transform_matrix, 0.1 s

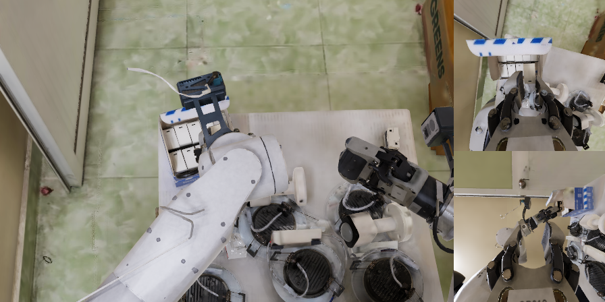R 477 -181 238, 53 85 3, 4 1 -100, 42. L 529 7 137, 53 14 -83, 32 -95 4, 22. Camera 107 -15 1104, 39 1 -92, 3 -100 0
right matrix: 0.848 0.043 0.528 0.477 -0.529 0.012 0.849 -0.181 0.030 -0.999 0.033 0.238; gripper: 0.042
left matrix: 0.783 0.317 0.535 0.529 0.287 -0.947 0.141 0.007 0.551 0.044 -0.833 0.137; gripper: 0.022

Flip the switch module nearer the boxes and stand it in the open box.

right matrix: 0.847 0.042 0.529 0.477 -0.530 0.009 0.848 -0.182 0.030 -0.999 0.030 0.238; gripper: 0.043
left matrix: 0.789 0.325 0.522 0.529 0.297 -0.945 0.141 0.008 0.539 0.044 -0.841 0.123; gripper: 0.000
